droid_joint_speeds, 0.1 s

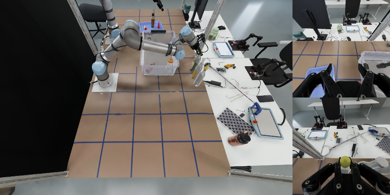R joints 92 -43 57 -149 -91 2, 946 -211 234, 70 1 -71, 1 -100 0, 30. L joints -67 -87 -111 -35 76 18, 617 422 334, 64 1 -76, 1 -100 0, 88. Camera 436 -1116 995, -1 49 -87, 100 0 -1

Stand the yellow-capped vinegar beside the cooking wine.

[0.00, 0.03, 0.03, -0.06, 0.00, 0.00, 1.00, 0.00, 0.00, 0.00, 0.00, 0.00, 0.00, 0.00]
